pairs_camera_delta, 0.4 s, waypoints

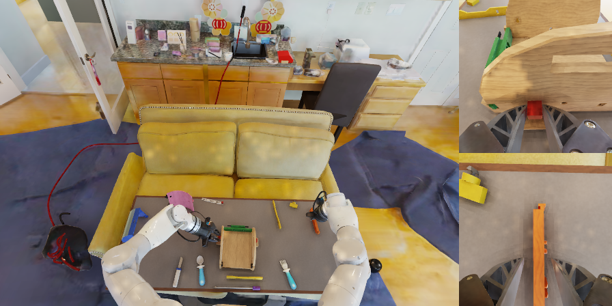R 471 368 1325, -5 46 89, 100 1 5, 31. L -54 432 1221, 68 51 52, -5 74 -67, 15. Camera 1451, 3 -67 -74

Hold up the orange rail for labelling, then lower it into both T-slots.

R: position x=+3 y=+7 z=+6 rotation rx=-0.1 ry=+0.6 rz=-0.4 grip=-31 | L: position x=+0 y=+8 z=+8 rotation rx=+0.0 ry=-0.1 rz=+0.1 grip=-15
